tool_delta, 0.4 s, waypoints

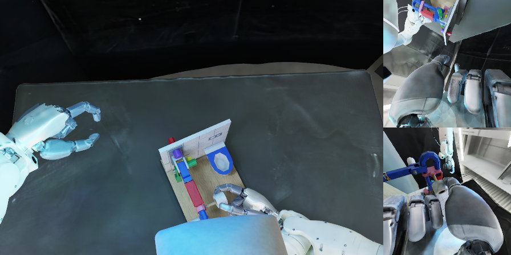R 72 898 112, -93 -37 -3, 30 -69 -66, 31, tips -43 -76 199, -40 -116 198, -20 -77 98, -1 -80 91, 17 -86 81. L -209 702 248, 72 68 14, 3 -23 97, 26, tips -46 80 195, -44 114 195, -20 75 101, 1 78 94, 18 84 83. Camera 1037, 0 94 33, 100 0 0

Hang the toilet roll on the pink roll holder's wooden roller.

R513500521500501500469i500501500m500500500r500500500 L500500500500500500502t500501500i500499500r500500500
